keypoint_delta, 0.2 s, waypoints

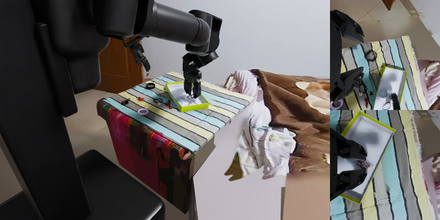R 152 594 1089, 9 97 23, 65 12 -75, 29. L -115 504 1230, 30 94 18, 50 0 -86, 78. Camera 622, 0 54 84, 100 0 0

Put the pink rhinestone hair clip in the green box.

R500506499492499510511501488 L500500500498500504502500496
